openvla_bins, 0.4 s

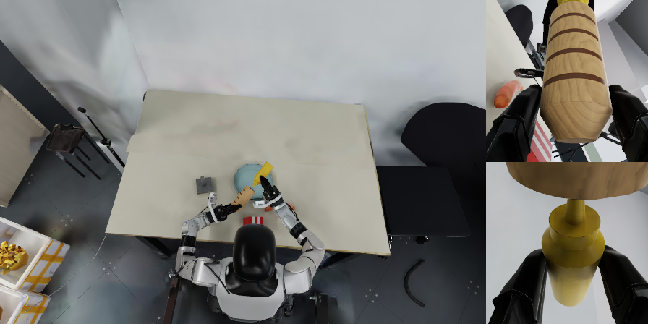R 74 59 1113, -53 -83 -16, 8 13 -99, 38. L -19 172 1119, 91 -40 -4, -3 2 -100, 48. Camera 1193, 2 -47 -88

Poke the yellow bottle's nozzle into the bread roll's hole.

153 125 137 91 99 142 110 129 124 132 132 117 147 143
